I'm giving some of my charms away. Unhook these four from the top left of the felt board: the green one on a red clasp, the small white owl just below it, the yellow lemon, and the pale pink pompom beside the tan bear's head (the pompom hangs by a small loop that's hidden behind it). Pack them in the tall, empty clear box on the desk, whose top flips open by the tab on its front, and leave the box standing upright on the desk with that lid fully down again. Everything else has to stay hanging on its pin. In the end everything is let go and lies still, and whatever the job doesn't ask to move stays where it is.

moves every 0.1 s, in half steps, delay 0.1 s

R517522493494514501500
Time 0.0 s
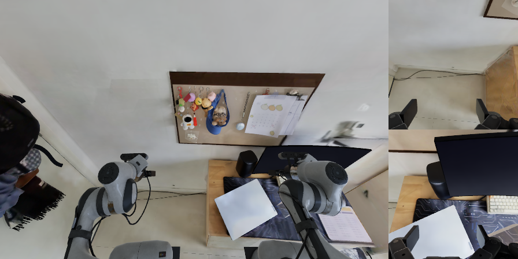C546 R608687352499587549600501499090e588646202 L427689354501588547600498501089e441645204

R531544486488528503500
R549564480481540504500
R558576477476548503500
R565578476474550504500
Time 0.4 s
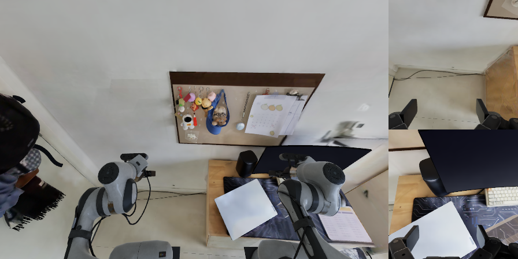C546 R612694350503590543599504484090e584644204 L427689354501588547600498501089e441645204

R566578477473552502500
R564576478473550502500
R564574478473550502500
R561574478476550503500
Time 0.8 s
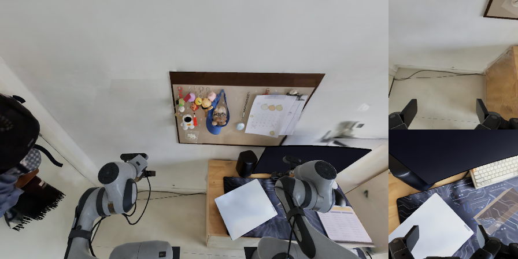C546 R620705347510595531592503460090e577639211 L427689354501588547600498501089e441645204

R563574477476550503500
R562574479476550503500
R562574479476550503500
R564574483476550503500
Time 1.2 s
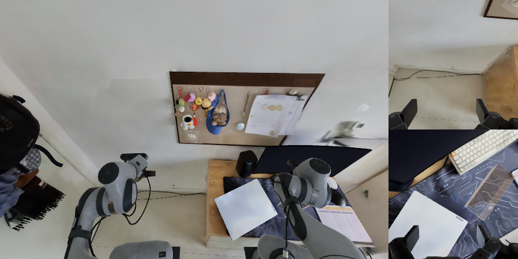C546 R627716342512598516579500439090e574632222 L427689354501588547600498501089e441645204

R565572485476550503500
R565570487476550503500
R566568489476548503500
R565568492476548503500
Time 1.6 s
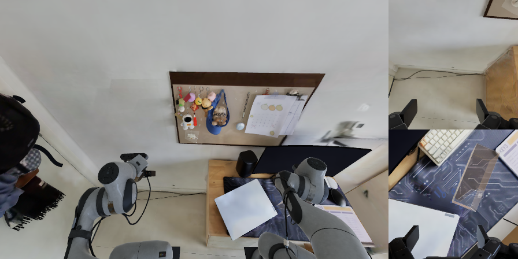C546 R635728338512599502562494422090e575625235 L427689354501588547600498501089e441645204

R566568494476548503500
R563570493476548503500
R561572494476548503500
R551594493482536501500
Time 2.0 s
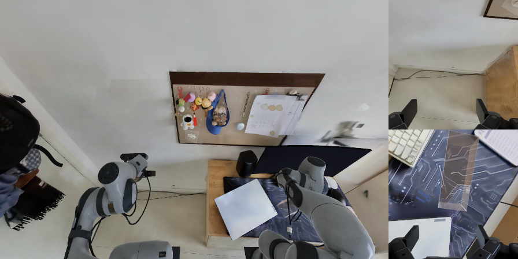C546 R642738335508599488542486410090e581620250 L427689354501588547600498501089e441645204

R544616492488522500500
R530592496495512499500
R517558497496506498500
R511524498
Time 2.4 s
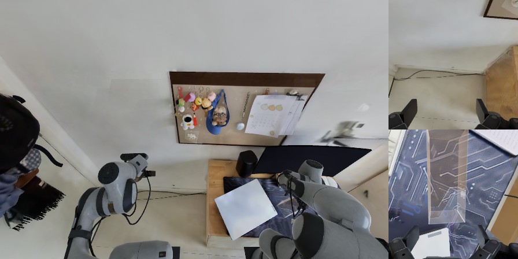C546 R647752333505598482534482408090e589618262 L427689354501588547600498501089e441645204

R510500501
R510492501
R510492501
R510492501
R510492501
R510492501
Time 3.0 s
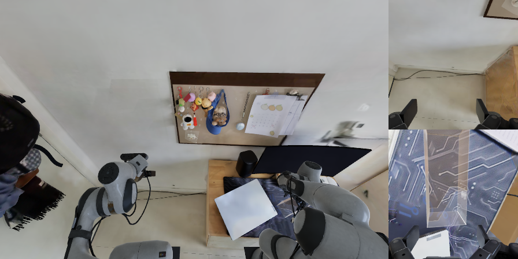C546 R647753333505598482534481408090e590618264 L427689354501588547600498501089e441645204

R508492502
R505492501
R504494500
R502494499
